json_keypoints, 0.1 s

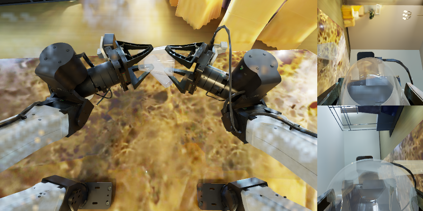R 325 -38 238, 51 86 -2, -3 -1 -100, 77. L 329 20 241, 48 -88 -1, 1 0 100, 66. Camera 68 -8 544, 40 0 -92, 1 -100 1
{"right": {"points": [264.5, -141.3, 240.4, 326.5, -37.6, 287.0, 324.1, -38.1, 189.6]}, "left": {"points": [271.9, 125.5, 241.9, 329.8, 19.9, 283.6, 328.7, 20.2, 198.0]}}

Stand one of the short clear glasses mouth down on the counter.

{"right": {"points": [264.9, -142.4, 240.5, 327.3, -39.0, 283.8, 325.0, -39.5, 192.9]}, "left": {"points": [272.2, 125.5, 241.5, 330.0, 19.9, 276.8, 329.1, 20.2, 204.1]}}
